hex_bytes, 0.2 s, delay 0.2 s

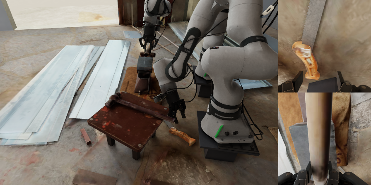R 55 556 1203, -7 96 -26, 98 1 -21, 33. L 225 759 747, 35 82 -46, 73 7 68, 67. Camera 829, -1 60 80, 100 1 0

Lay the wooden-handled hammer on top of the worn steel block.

80D8018347FE7FB801FF8800800800800800800430
